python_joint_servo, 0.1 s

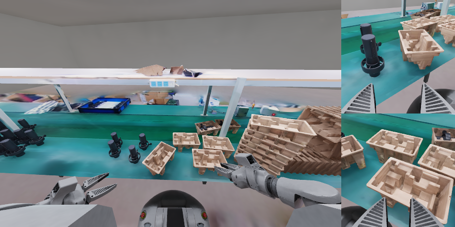R joints -122 -17 27 -157 11 -57 31, 211 -250 191, 68 29 -67, 39 -92 0, 39. L joints 127 22 -40 -114 -20 0 -59, 156 349 156, 69 -53 -50, -61 -79 0, 79. Base. Head 0 30. Camera -117 26 729, 86 0 -50, 0 -100 0
right.servo_j([-2.124, -0.289, 0.475, -2.739, 0.197, -0.990, 0.546])
right.gripper.move(0.039)
left.servo_j([2.217, 0.376, -0.706, -1.983, -0.351, -0.005, -1.023])
left.gripper.move(0.079)
base.move(0.000, 0.000, 0.000)
head.move(0.000, 0.526)

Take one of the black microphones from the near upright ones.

left.gripper.move(0.080)
base.move(0.010, 0.001, 0.000)
